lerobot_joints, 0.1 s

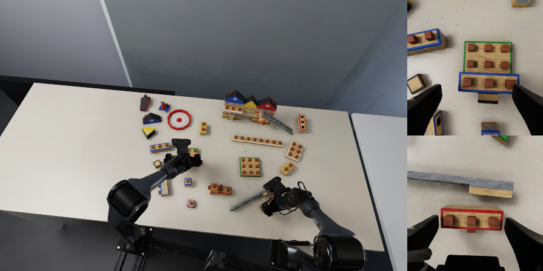R joints 12 78 -22 19 31 -47, 189 -248 48, 19 16 -97, 59 -81 -2, 97. L joints -39 93 -54 25 37 -57, 328 156 76, 44 8 -90, 11 -99 -4, 97. Camera -120 43 1056, 51 3 -86, 10 -99 3
{"right_j1.pos": 12.2, "right_j2.pos": 78.0, "right_j3.pos": -21.9, "right_j4.pos": 19.2, "right_j5.pos": 31.2, "right_j6.pos": -47.0, "right_grip.pos": 99, "left_j1.pos": -38.7, "left_j2.pos": 92.5, "left_j3.pos": -54.5, "left_j4.pos": 25.3, "left_j5.pos": 37.4, "left_j6.pos": -57.2, "left_grip.pos": 100}

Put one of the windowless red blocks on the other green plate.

{"right_j1.pos": 12.7, "right_j2.pos": 77.8, "right_j3.pos": -20.7, "right_j4.pos": 20.1, "right_j5.pos": 29.3, "right_j6.pos": -48.4, "right_grip.pos": 100, "left_j1.pos": -32.0, "left_j2.pos": 87.6, "left_j3.pos": -55.6, "left_j4.pos": 19.3, "left_j5.pos": 41.4, "left_j6.pos": -52.8, "left_grip.pos": 100}
